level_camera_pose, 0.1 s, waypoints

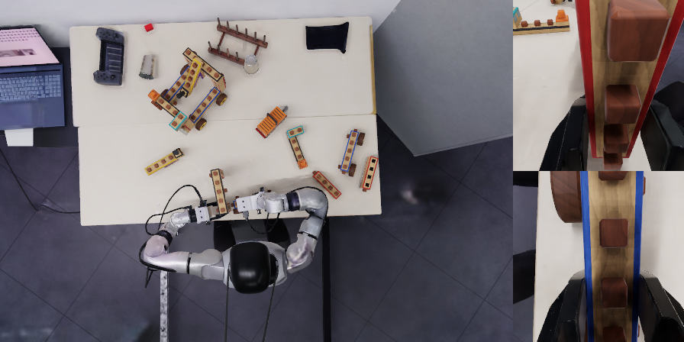R -5 1444 -48, -29 96 -4, -19 -2 98, 31. L -116 1410 -75, 94 26 20, 21 0 -98, 31. Camera 1505, 0 100 5, 100 0 0
R499861238471596496481498598031 L471853231594526520521500402031

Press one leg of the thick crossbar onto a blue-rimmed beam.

R499861237473596495481500598000 L471852231594527520521500402000
